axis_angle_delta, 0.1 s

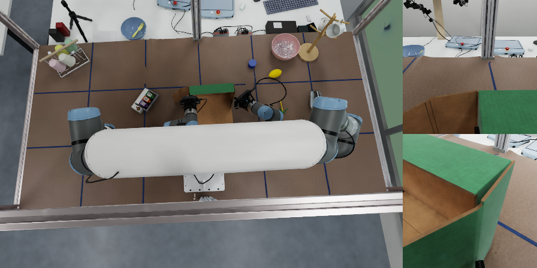R 454 -236 94, 58 43 -69, 60 -80 2, 0. L 471 66 160, 86 2 -50, 2 -100 -1, 4. Camera -148 13 1628, 24 0 -97, -5 -100 -1

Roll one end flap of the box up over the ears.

right position: -1.1 0.9 0.0; rotation: -0.04 -0.11 -0.99 0.6; gripper: 4.0
left position: 0.0 0.0 0.0; gripper: 0.0
